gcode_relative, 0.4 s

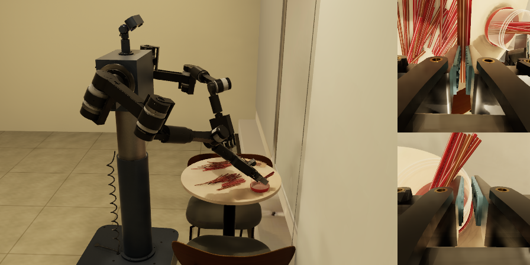R 646 -120 60, 71 29 -64, 38 -93 0, 8. L 490 -38 129, 30 -25 -92, 86 -35 37, 5. Camera 521 -1775 891, -10 93 -34, 99 11 0

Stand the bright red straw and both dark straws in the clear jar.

T1 G91 G1 X0.0 Y0.0 Z0.0 A0.0 B0.0 C0.0 S3.3
T2 G91 G1 X57.9 Y-9.7 Z13.9 A-13.6 B7.1 C26.7 S0.8
